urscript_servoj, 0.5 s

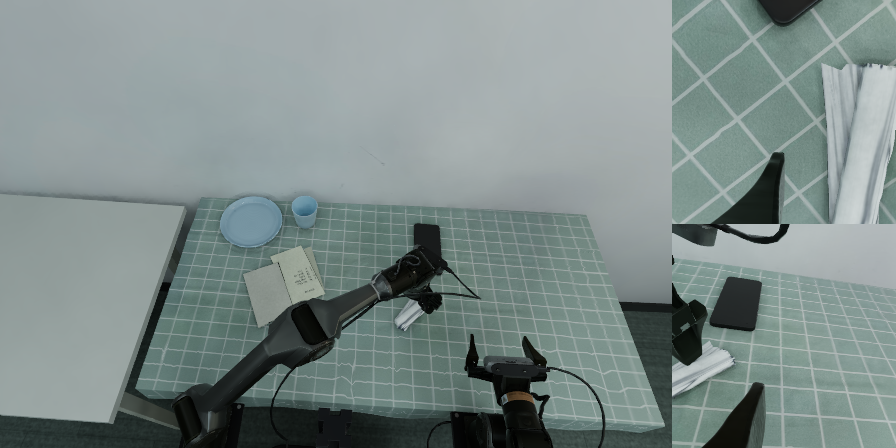R joints 0 1 -1 -11 24 -3, 168 -313 160, 95 -10 -31, -5 -99 16, 100. L joints -56 145 -133 2 71 -19, 311 -162 64, 17 -18 -97, -66 -75 3, 80. Camera -86 45 964, 56 0 -83, 4 -100 3
servoj([0.0040, 0.0215, -0.0108, -0.1871, 0.4270, -0.0497]) # right
rq_move(0) # right
servoj([-0.9733, 2.5230, -2.3298, 0.0389, 1.2356, -0.3256]) # left
rq_move(51) # left

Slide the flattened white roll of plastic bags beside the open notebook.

servoj([-0.9986, 2.5635, -2.4057, 0.0383, 1.2831, -0.3330]) # left
